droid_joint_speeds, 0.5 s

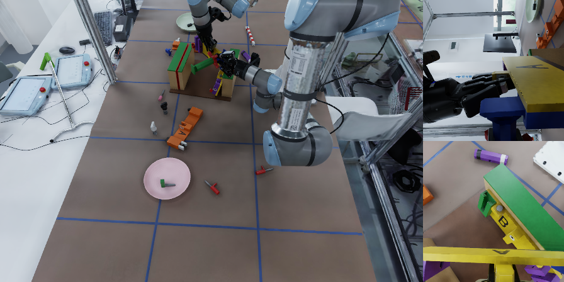R joints 35 -27 88 -128 118 196, 433 -16 226, -20 -17 -97, -64 77 0, 21. L joints -6 -113 -92 -196 -39 86, 393 88 254, 82 -58 -1, 1 2 -100, 26. Camera 377 1112 1026, 3 -58 -82, -100 -4 0

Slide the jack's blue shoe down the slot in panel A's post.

[0.00, 0.00, 0.00, 0.00, 0.00, 0.00, 1.00, 0.01, -0.01, 0.00, 0.01, 0.04, 0.03, 1.00]
